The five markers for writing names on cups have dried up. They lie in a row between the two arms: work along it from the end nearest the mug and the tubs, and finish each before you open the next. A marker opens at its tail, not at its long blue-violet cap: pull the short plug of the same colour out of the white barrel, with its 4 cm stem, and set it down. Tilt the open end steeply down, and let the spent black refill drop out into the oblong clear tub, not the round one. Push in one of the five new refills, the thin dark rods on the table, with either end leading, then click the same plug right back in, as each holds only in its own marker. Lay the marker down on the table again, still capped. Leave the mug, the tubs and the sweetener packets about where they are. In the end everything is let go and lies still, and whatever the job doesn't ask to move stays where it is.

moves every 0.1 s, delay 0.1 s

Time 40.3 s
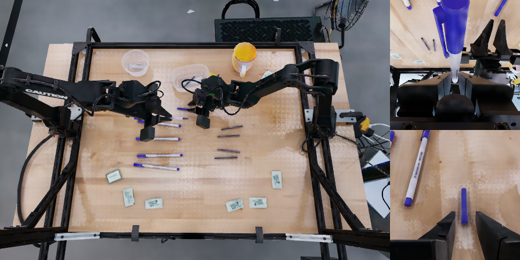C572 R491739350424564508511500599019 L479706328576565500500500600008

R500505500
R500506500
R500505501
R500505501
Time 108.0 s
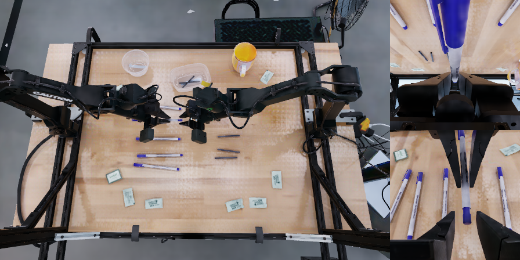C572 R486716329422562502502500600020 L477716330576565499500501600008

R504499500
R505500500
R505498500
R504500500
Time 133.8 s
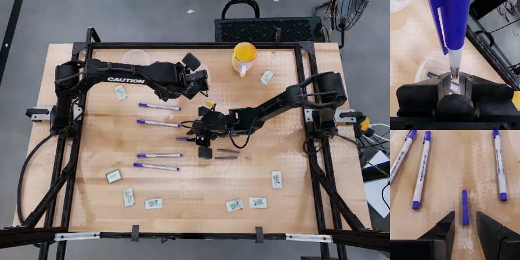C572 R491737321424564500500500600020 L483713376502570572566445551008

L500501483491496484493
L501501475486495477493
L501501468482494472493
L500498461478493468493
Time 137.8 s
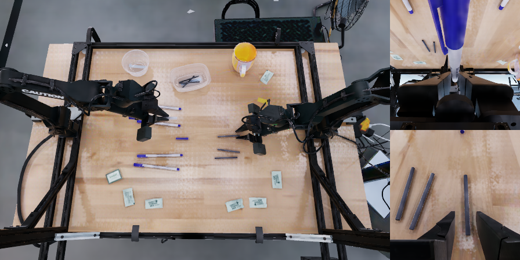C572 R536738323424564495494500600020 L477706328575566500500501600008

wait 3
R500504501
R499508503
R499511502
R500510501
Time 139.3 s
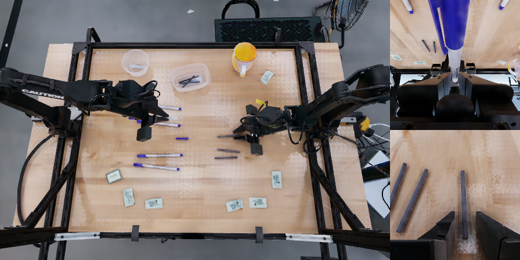C572 R534742324422562496494500600020 L477706328575566500500501600008

R503503500500500498480
R503502500500500499490
R503503499
R503503500
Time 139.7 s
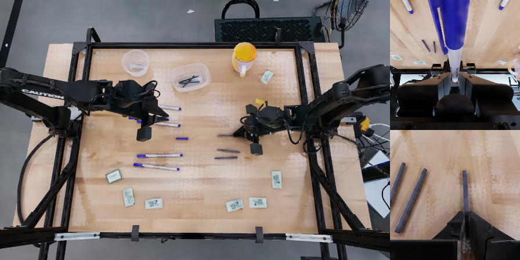C572 R534742325422563496495500600004 L477706328575566500500501600008

R503503500
R502503500
R502502499
R502495500
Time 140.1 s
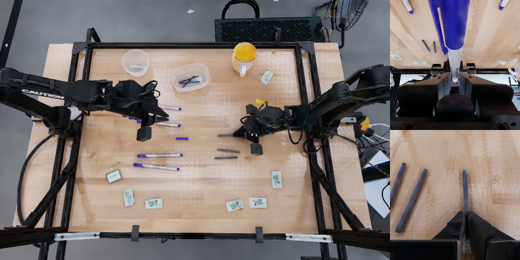C572 R535742325422563496495500600004 L477706328575566500500501600008

R502490500
R500486500
R499484500
R498485500
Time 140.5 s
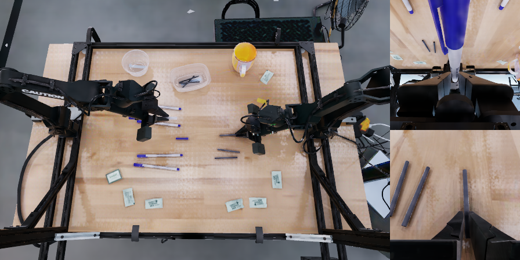C572 R536739324424565496494500600005 L477706328575566500500501600008

R498490500
R498495500
R498497500
R498498500
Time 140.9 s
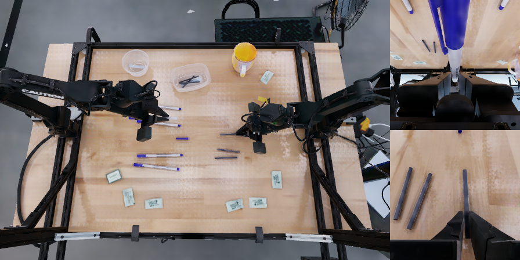C572 R536737324424565496494500600005 L477706328575566500500501600008

R498498500
R498498500
R499498500
hold
hold
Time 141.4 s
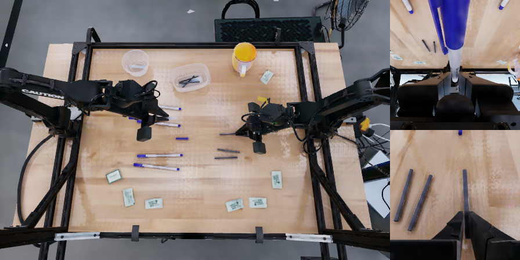C572 R536737324424565495494500600005 L477706328575566500500501600008

R496498500
R488492501
R477483502500501500496
R468475502500502500496
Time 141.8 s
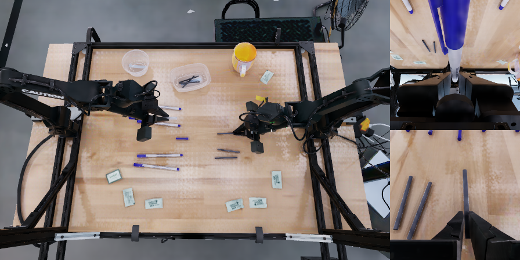C572 R531734325424565496495500600005 L477706328575566500500501600008

R463470503500503500496
R459465504
R459462504500502500496
R462462505500503500496
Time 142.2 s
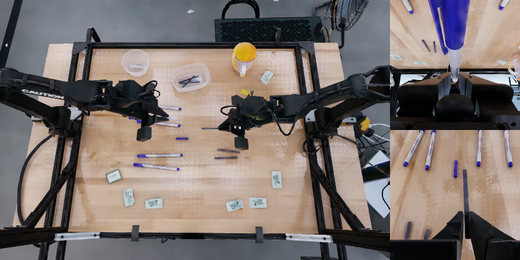C572 R515721326424565498498500600005 L477706328575566500500501600008

R467464504
R474469504500502500496
R481475503
R489484502500502500496
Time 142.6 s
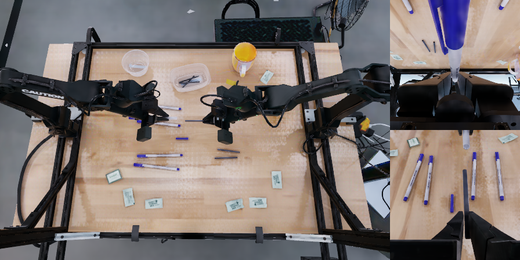C572 R504708327424564500500500600005 L477706328575566500500500600008

R496494501
R499499501
hold
hold
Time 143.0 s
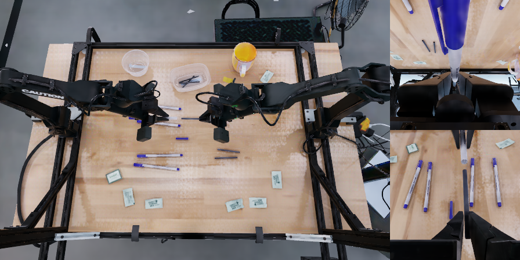C572 R503707327424565501502500600005 L477706328575566500500500600008

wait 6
R498499500500499501496
R496499500
R495500501500499501496
R495500501
R494500501500500502496
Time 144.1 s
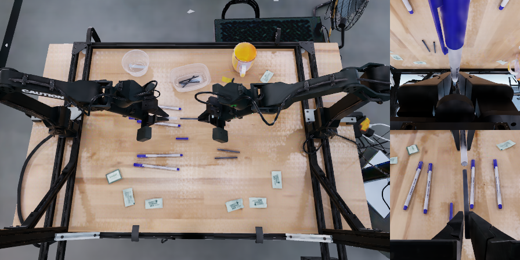C572 R501707327423564500501500600005 L477706328575566500500500600008

R496500500
hold
hold
hold
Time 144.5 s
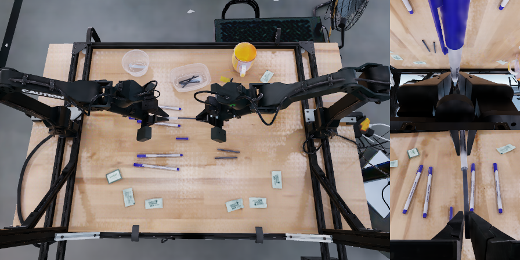C572 R500707327422563500501500600005 L477706328575566500500500600008

hold
R499500500
R496501500
R496500500
R497500500
R496499500
R496500500
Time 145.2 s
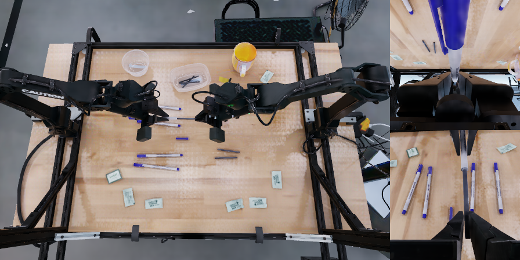C572 R499707327423563500501500600005 L476707328575566500500501600008

R497499500
R499498501 L501498500
R499498500 L502498500
L501498500
R499498500 L501498500
R499498500 L501498500
R499498500 L501498500
R499498500
R498499500
R499498500
R499498500
R499498500
R499498500
R500498500
R503499500
R505499500
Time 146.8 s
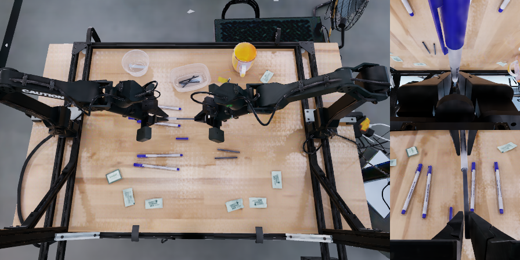C572 R499707327422563500501500600005 L476706328575566500500501600008

R505500500
R505500500
R504501500
L499502500
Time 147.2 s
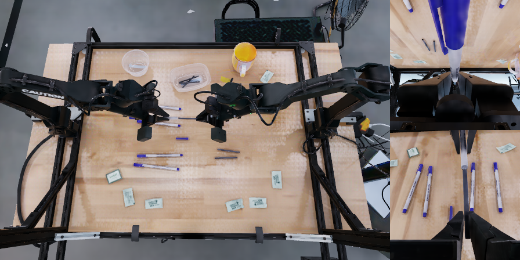C572 R500707327422563500501500600005 L477706328576565500500500600008

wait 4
R498500500
R496500499
R496499499
R496499500
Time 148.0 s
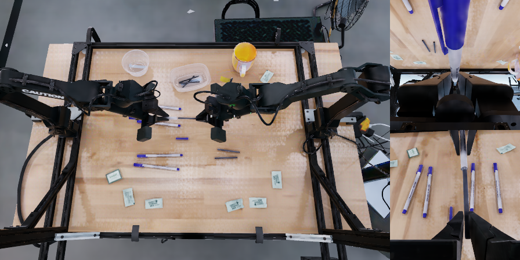C572 R500707327422562500500500600005 L477706328575566500500500600008

R495499500
R496500500
R498501500
hold
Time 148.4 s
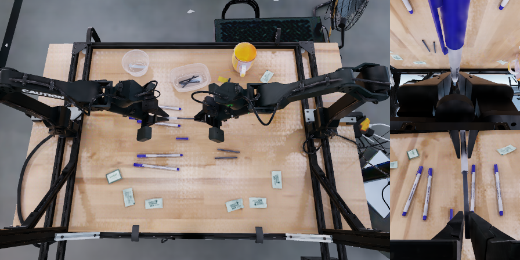C572 R498707327422563500500500600005 L477706328575566500500500600008

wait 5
R494499500
R488499501
R485499500
R485499501
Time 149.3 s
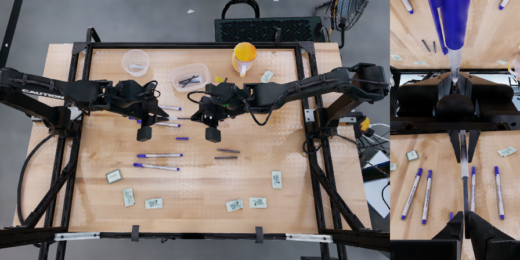C572 R494707327422563500501500600005 L477706328575566500500500600008

R485499500
R488500500
R489499500
R489499500
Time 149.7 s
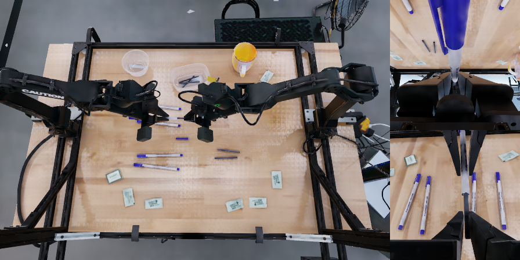C572 R490707327422563500501500600005 L477706328575566500500500600008

R489500500
R492499500
R496499500500499500516
R500500500500499500516
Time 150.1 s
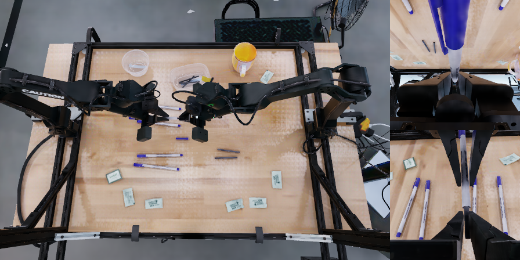C572 R486706328422563500501500600007 L477706328575566500500500600008

R500500500500500500513
hold
hold
hold
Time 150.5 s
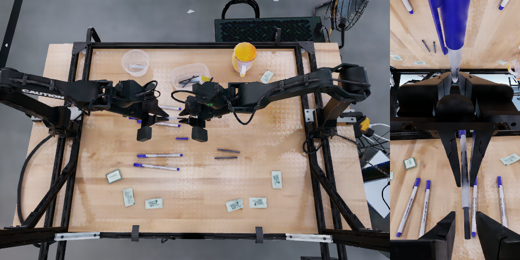C572 R486707327422563500500500600019 L477706328575566500500500600008

hold
R504500500
R507500500
R508500501
R506499501
R506499500
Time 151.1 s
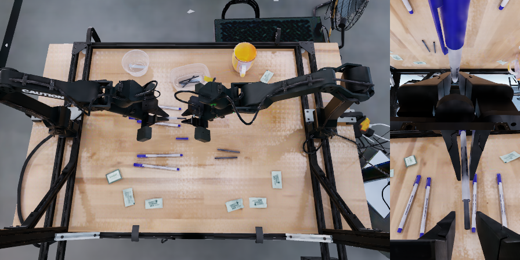C572 R489707327422563500500500600019 L477706328575566500500500600008

R505499500
R505499499
R505499500
R505499500
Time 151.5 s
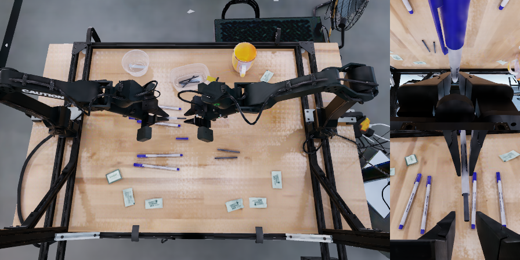C572 R491706327422563500500500600019 L477706328575566500500500600008

R505500500
R503500499
R504496500
R504490500
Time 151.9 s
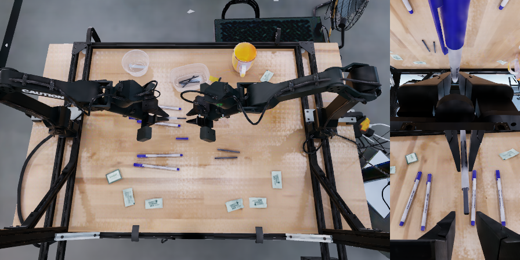C572 R492706327422563500500500600019 L477706328575566500500500600008

R503492500
R501497500
hold
hold
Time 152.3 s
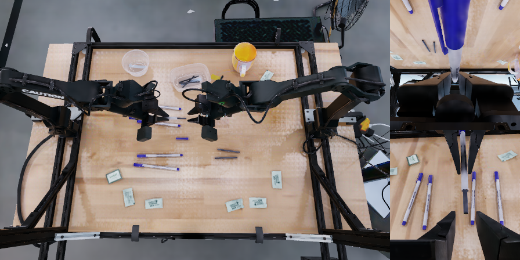C572 R493704327422563500500500600019 L477706328575566500500500600008

R499504499
R494516497
R491533494
R490548492500499498500
R492554490
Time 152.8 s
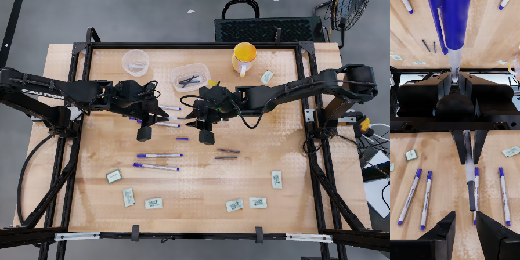C572 R491713326422563500500500600019 L477706328575566500500500600008

R496554490
R501551491
R502540493500500499500
R502524496
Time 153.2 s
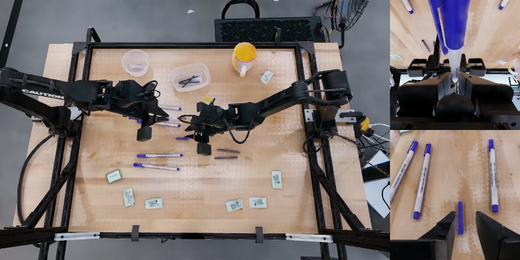C572 R490735322423564499499500600019 L477706328575566500500500600008

R502510498
R501502500
hold
hold
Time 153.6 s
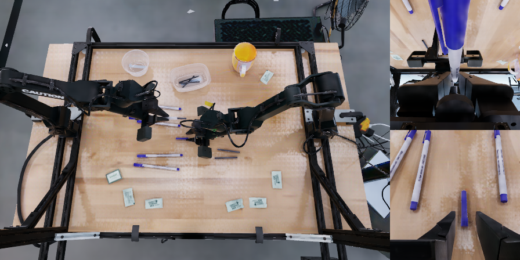C572 R491738321424565499499500600019 L477706328575566500500500600008

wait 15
R500503500
R500505500
R500506500
R500505500
R500505500
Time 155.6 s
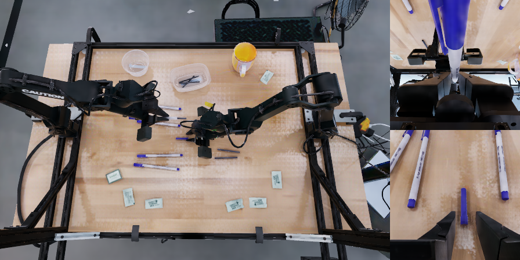C572 R491740321424564499499500600019 L477706328575566500500500600008

R500505500
R500505500
R500506500
R500505500
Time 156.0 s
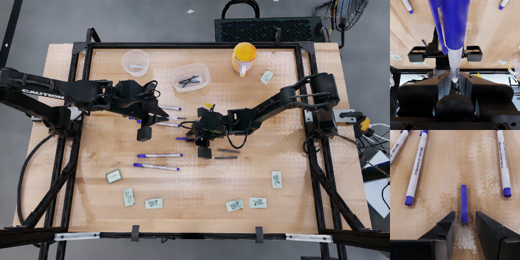C572 R491741321424564499499500600019 L477706328575566500500500600008

R500504500
R500505500
R501506500
R501505500
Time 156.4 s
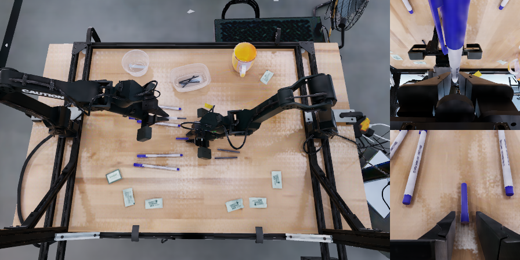C572 R490742321423563499499500600019 L477706328575566500500500600008

R501504499
R501503500
R501503500
R501503500
R502503501
R501502499
R501502500
hold
R501502500
hold
hold
hold
hold
R501502501
hold
R501502500
R501502500
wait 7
R503501500
R504501500
R504502500
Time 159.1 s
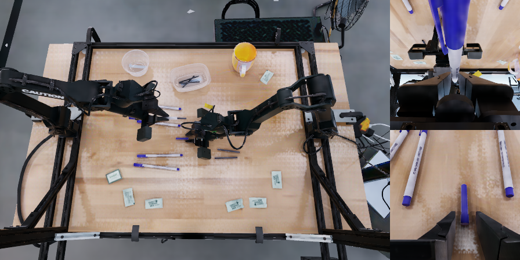C572 R490742321422563499499500600019 L477706328575566500500500600008

R502501500
R502502499500500499480
R502501500500500499480
R501501499500500500490
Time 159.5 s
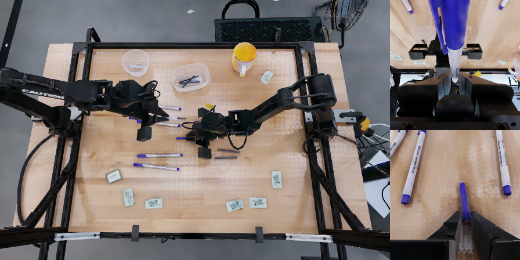C572 R491742322422563500499500600009 L477706328575566500500500600008

R500501500500500500494
R501501500500500500494
R501501499500500499494
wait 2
R501495500
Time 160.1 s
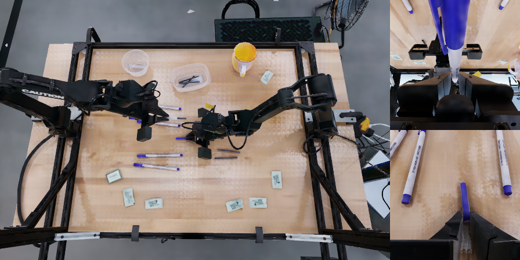C572 R491742321422563500499500600007 L477706328575566500500500600008

R501489499
R500484499
R499482500
R497482500
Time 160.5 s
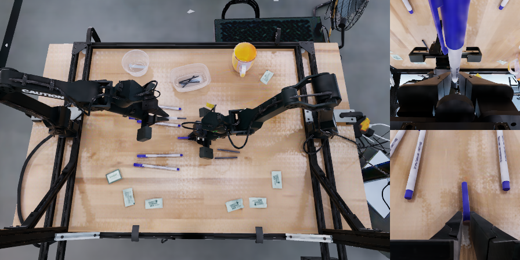C572 R492740321425566500499499600007 L477706328575566500500500600008

R497488500
R497493500
R498495499
R498495500
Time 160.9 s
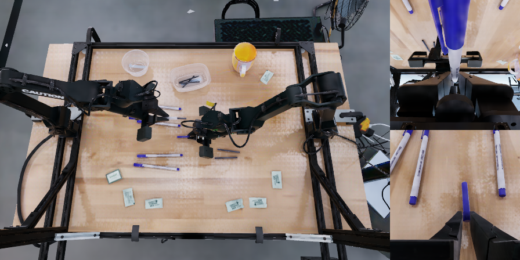C572 R492738321425566500499499600007 L477706328575566500500500600008

R498495499
R498495499
R498497500
R499498500
hold
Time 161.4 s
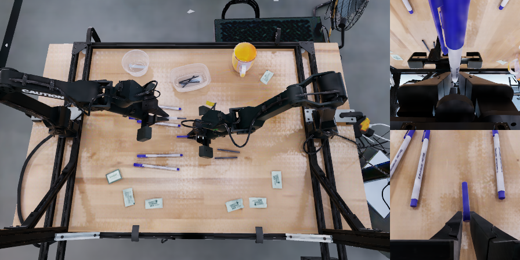C572 R492737321424565500499499600007 L477706328575566500500500600008

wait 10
R501495501
R504483503
R511469506500501501494
R518457508
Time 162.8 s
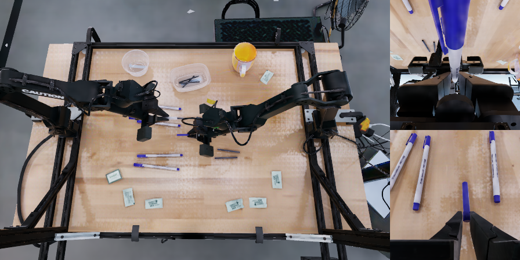C572 R493730322423564500500500600007 L477706328575566500500500600008

R524453509500501501494
R528455509
R529461508500501501494
R525470506
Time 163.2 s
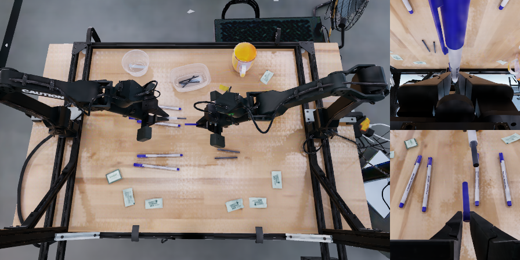C572 R503711326422563501502500600007 L477706328575566500500500600008

R517482504
R507493502
R502499500
hold
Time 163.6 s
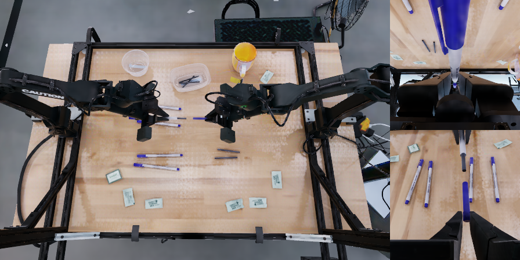C572 R507706327422562501502500600007 L477706328575566500500500600008

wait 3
R498501500
R496500500
R495500499
R497500500
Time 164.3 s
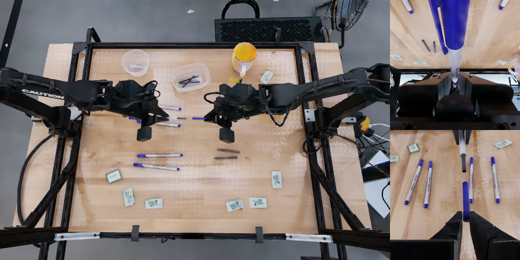C572 R506707327422563501502500600007 L477706328575566500500500600008

hold
hold
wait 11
R496501500
R492501499
